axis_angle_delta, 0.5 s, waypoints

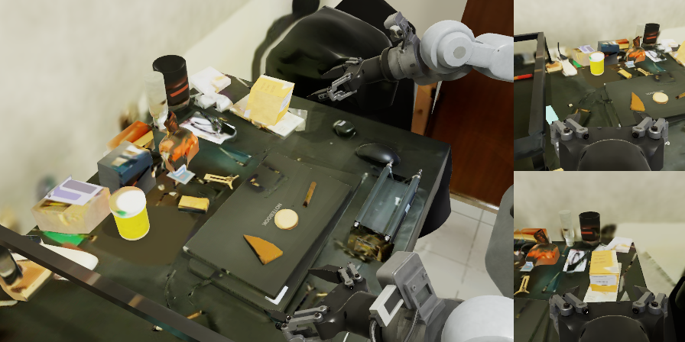R 495 -197 130, 83 6 -55, 7 -100 0, 90. L 302 323 172, 79 -23 -57, -28 -96 0, 90. Camera 159 675 771, 35 -63 -70, -87 -49 0

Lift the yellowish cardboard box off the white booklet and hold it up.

right position: 2.0 0.2 -1.8; rotation: 0.06 -0.66 -0.75 0.5
